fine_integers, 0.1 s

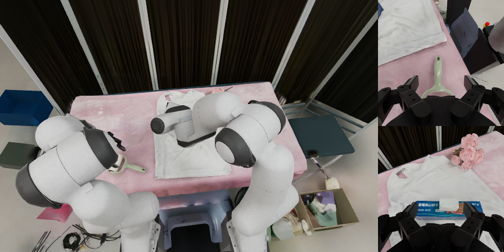R 531 49 168, 65 -27 -71, -42 -91 -4, 84. L 303 354 146, -14 -53 -84, -97 26 0, 85. Camera -185 11 1142, 56 -1 -83, -3 -100 -1
53050,4853,16756,27258,-6160,11311,8383,30323,35356,14648,16117,-20961,4786,8489

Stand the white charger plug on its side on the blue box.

52126,3443,17725,26818,-6191,11072,8390,30336,35340,14655,16117,-20962,4789,8496
